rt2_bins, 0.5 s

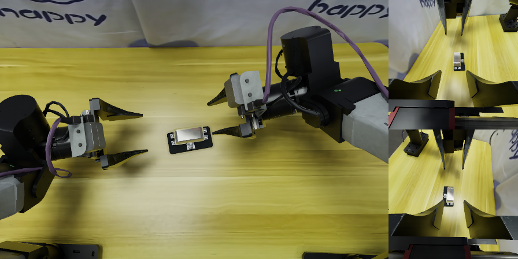R 288 -21 120, -16 93 -34, 97 21 12, 54. L 259 131 95, 23 -96 -16, -97 -21 -12, 68. Camera 143 11 629, 23 2 -97, 3 -100 -1

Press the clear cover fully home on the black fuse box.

0 128 128 128 128 128 128 96 129 128 128 128 128 128 51
